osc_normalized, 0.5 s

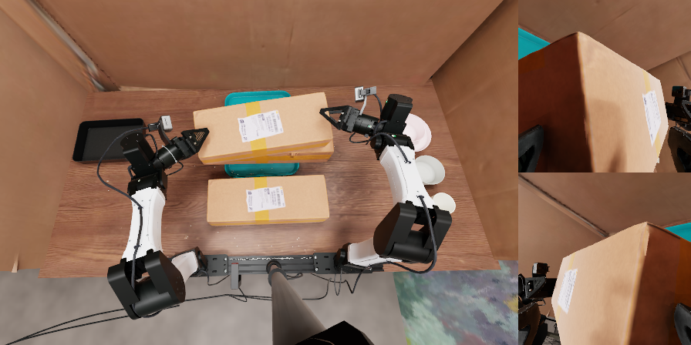R 434 -175 289, 48 86 -18, 44 -42 -80, 94. L 380 213 268, 69 -69 -21, -26 -51 82, 94. Camera 30 35 900, 33 0 -94, -2 -100 -1

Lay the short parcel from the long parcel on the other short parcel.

[-0.207, -0.009, 0.021, -0.023, 0.090, -0.084, -0.99, -0.161, -0.014, 0.020, -0.007, 0.115, 0.027, -1.00]
